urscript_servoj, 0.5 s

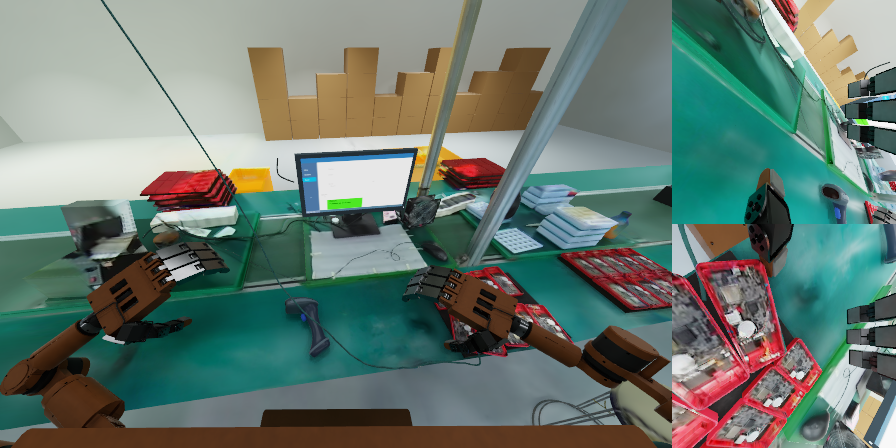R joints 103 -28 -118 -98 -10 -34 56, 408 -323 35, 4 -4 -100, -100 0 -4, 114, tips -134 -29 147, -226 -162 111, -203 -194 107, -176 -221 94. L joints -91 -91 -157 92 -111 -114 -78, 440 424 116, 33 -1 -94, 94 1 33, 121, tips -132 38 143, -217 178 106, -191 208 105, -162 233 93. Torso joints 513. Base. Camera 83 -2 672, 79 0 -61, 0 -100 0
servoj([1.7998, -0.4958, -2.0575, -1.7059, -0.1699, -0.5890, 0.9720]) # right
rq_move(0) # right
set_thumb([-0.134, -0.029, 0.147]) # right
set_index([-0.226, -0.162, 0.111]) # right
set_middle([-0.203, -0.194, 0.107]) # right
set_ring([-0.176, -0.221, 0.094]) # right
servoj([-1.5830, -1.5913, -2.7447, 1.6048, -1.9291, -1.9978, -1.3585]) # left
rq_move(0) # left
set_thumb([-0.132, 0.038, 0.143]) # left
set_index([-0.217, 0.178, 0.106]) # left
set_middle([-0.191, 0.208, 0.105]) # left
set_ring([-0.162, 0.233, 0.093]) # left
set_torso([0.513])
set_base([0.000, 0.000, 0.0000])

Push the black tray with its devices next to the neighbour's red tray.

servoj([1.7932, -0.4511, -2.0282, -1.6133, -0.1310, -0.7046, 0.9796]) # right
set_thumb([-0.135, -0.029, 0.146]) # right
set_index([-0.225, -0.161, 0.112]) # right
set_ring([-0.176, -0.220, 0.094]) # right
set_index([-0.216, 0.178, 0.106]) # left
set_middle([-0.191, 0.208, 0.106]) # left
set_ring([-0.161, 0.233, 0.094]) # left
set_base([0.000, 0.000, 0.0005])
